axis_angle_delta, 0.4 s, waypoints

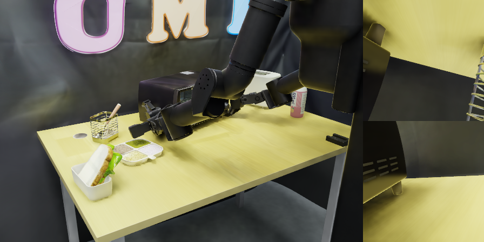R 601 -71 64, 83 50 -25, -29 2 -96, 102. L 585 310 64, 96 -12 -24, 26 23 94, 107. Camera -618 888 533, 80 -49 -34, -53 -85 0

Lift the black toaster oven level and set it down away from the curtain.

right position: 0.3 0.6 2.1; rotation: 0.56 -0.75 0.36 4.2; gripper: 10.3
left position: 0.2 -0.5 1.2; rotation: -0.08 -0.97 -0.21 4.0; gripper: 10.6
